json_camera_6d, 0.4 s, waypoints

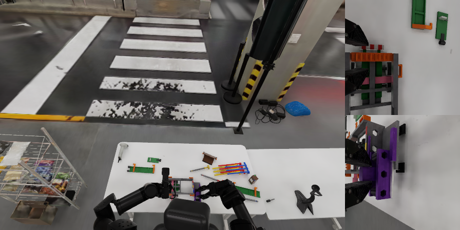R 195 571 1277, -72 46 51, -1 73 -68, 26. L -53 520 1274, -3 31 95, 100 3 2, 41. Camera 1398, 3 -69 -72
{"right": {"position": [0.195, 0.571, 1.277], "rotation": [0.690, 0.499, 0.524, -0.011, 0.732, -0.682], "gripper": 0.026}, "left": {"position": [-0.053, 0.520, 1.274], "rotation": [0.022, -0.952, 0.306, 0.999, 0.031, 0.023], "gripper": 0.041}}

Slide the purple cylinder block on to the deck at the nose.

{"right": {"position": [0.194, 0.568, 1.280], "rotation": [0.690, 0.500, 0.523, -0.011, 0.730, -0.684], "gripper": 0.000}, "left": {"position": [-0.053, 0.520, 1.274], "rotation": [0.023, -0.952, 0.306, 0.999, 0.031, 0.023], "gripper": 0.041}}
